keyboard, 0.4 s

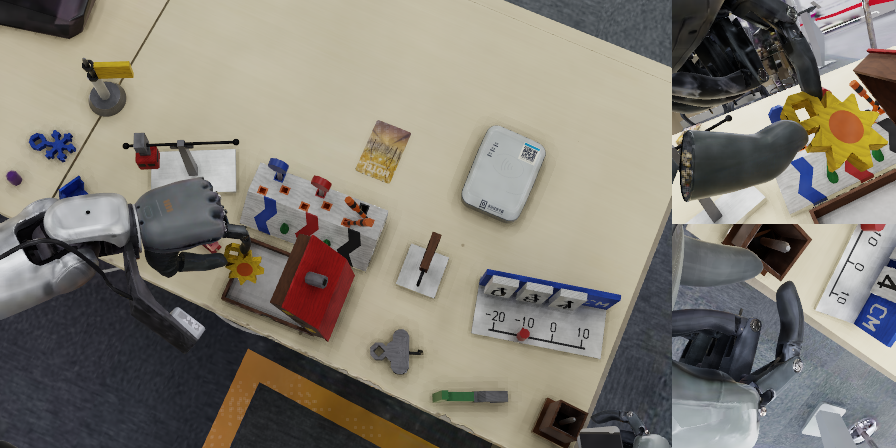R 309 1119 67, -63 65 43, 42 -18 89, 13, tips -39 153 33, -10 163 83, -19 121 31, -40 123 35, -59 115 34. L -127 1076 273, 41 91 1, -85 39 -34, 22, tips 45 -120 85, 40 -149 119, 16 -111 61, -1 -116 67, -23 -112 66. Camera 1228, 0 96 28, 100 0 0

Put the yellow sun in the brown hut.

L> d17 f39 s8 k1 x17
